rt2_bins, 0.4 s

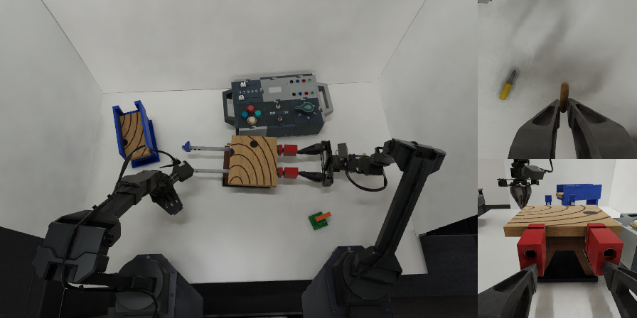R 352 -180 94, 8 100 -1, 100 -8 1, 66. L 241 254 79, -1 0 -100, -78 -63 1, 6. Camera -20 32 1017, 39 -1 -92, -4 -100 -1

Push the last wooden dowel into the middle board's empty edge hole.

0 128 128 128 128 128 128 1 141 103 143 129 129 92 255
